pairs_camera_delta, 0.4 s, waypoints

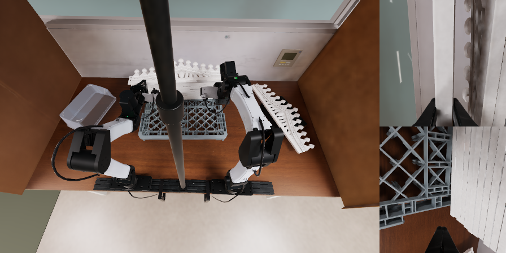R 135 -151 808, -14 0 99, -4 -100 0, 0. L -232 -222 812, 13 -85 51, 2 51 86, 12. Camera 863, 0 -50 -86

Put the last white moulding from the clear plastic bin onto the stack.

R: position x=+0 y=+0 z=+0 | L: position x=+1 y=+8 z=+13 rotation rx=+0.2 ry=-0.8 rz=+0.5 grip=-12
